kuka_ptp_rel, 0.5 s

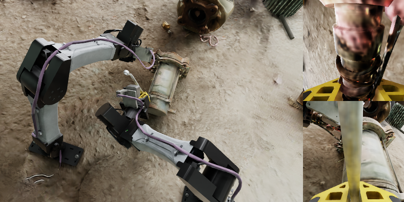R joints 72 116 73 -7 73 25, 285 52 131, 97 -13 -22, -3 -92 40, 8. L joints -19 116 84 -20 -14 71, 502 176 90, 64 2 -77, -76 -6 -64, 27. Camera 0 -13 747, 40 4 -91, 30 -95 9

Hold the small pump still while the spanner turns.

R: PTP_REL {A1 -0.45, A2 -2.86, A3 -5.83, A4 7.16, A5 -1.58, A6 2.50}
R: GRIP(0.0)
L: PTP_REL {A1 -0.01, A2 0.26, A3 0.86, A4 -0.60, A5 -0.05, A6 0.05}
L: GRIP(0.0)
